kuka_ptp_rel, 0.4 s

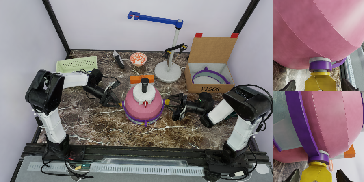R joints 32 106 19 75 -43 -81, 262 -124 92, 31 94 -15, 34 4 94, 54. L joints -19 107 61 -44 64 41, 242 151 92, -30 -85 -44, -73 -9 68, 65. Camera -198 36 863, 56 2 -83, 4 -100 0

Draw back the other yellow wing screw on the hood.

R: PTP_REL {A1 0.16, A2 -0.21, A3 -0.07, A4 -0.22, A5 0.27, A6 -0.17}
R: GRIP(33.6)
L: PTP_REL {A1 -0.02, A2 -0.19, A3 0.07, A4 -0.19, A5 -0.16, A6 -0.14}
L: GRIP(66.1)
